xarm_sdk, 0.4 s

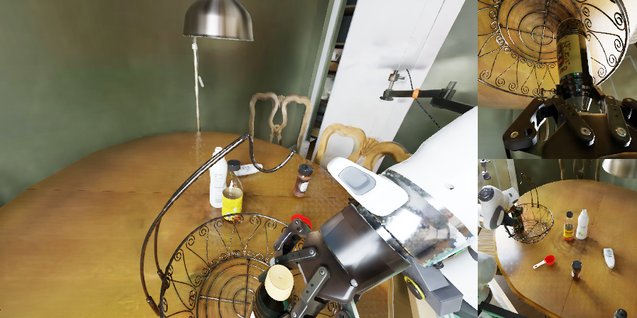R 378 343 171, 49 39 -78, -62 78 0, 51. Camera 364 487 461, 42 -76 -50, -85 -52 6
arm.set_servo_cartesian([378.5, 343.3, 171.2, -179.9, 38.7, -141.2])
arm.set_gripper_position(498)

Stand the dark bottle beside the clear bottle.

arm.set_servo_cartesian([377.0, 342.6, 201.1, -179.9, 38.6, -141.3])
arm.set_gripper_position(107)
